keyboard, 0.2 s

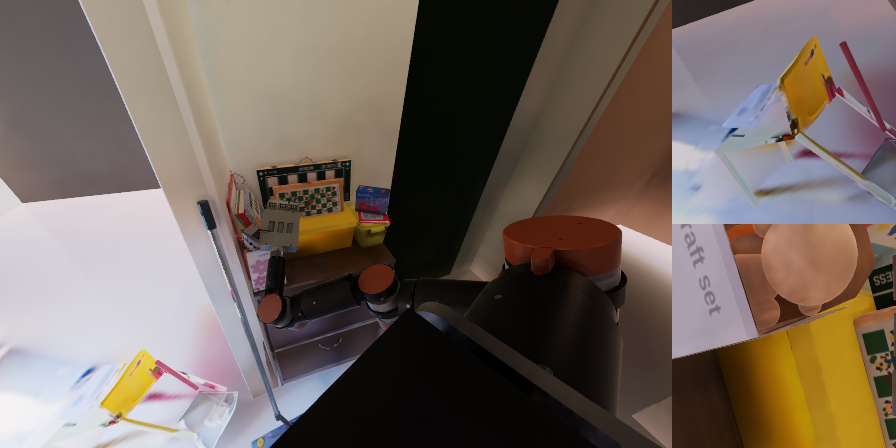R -223 445 605, -29 83 47, -52 28 -81, 63, tips -100 -56 142, -115 -134 144, -88 -151 141, -61 -167 137. L -583 835 -64, -80 40 44, 50 6 86, 145, tips -105 36 147, -157 205 127, -127 222 126, -95 235 127. Base. Head -42 34. Camera 677, 0 56 83, 100 0 0

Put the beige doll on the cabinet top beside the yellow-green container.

R> f10 z2
